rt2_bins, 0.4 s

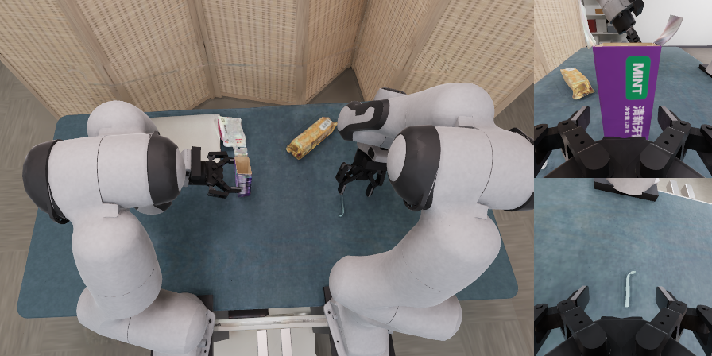R 327 -289 76, -54 23 -81, 4 97 25, 85. L 397 64 108, 1 -94 -33, -100 -1 -1, 85. Camera -44 -3 1078, 40 -2 -92, -7 -100 -1

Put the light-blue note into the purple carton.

0 128 128 128 128 128 128 1 128 128 128 128 128 128 0
